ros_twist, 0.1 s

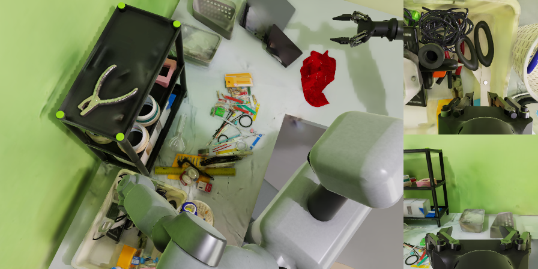R 290 -573 298, 84 46 -27, 48 -88 -2, 89. L 311 332 108, -22 17 -96, -90 -43 13, 27. Camera 150 279 1273, 22 -25 -94, -75 -66 0

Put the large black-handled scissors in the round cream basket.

right_twist: {linear: {x: 0.000, y: 0.000, z: 0.000}, angular: {x: 0.00, y: 0.00, z: 0.00}}
right_gripper: {position: 0.089}
left_twist: {linear: {x: -0.006, y: -0.007, z: -0.022}, angular: {x: -0.02, y: 0.05, z: 0.03}}
left_gripper: {position: 0.048}
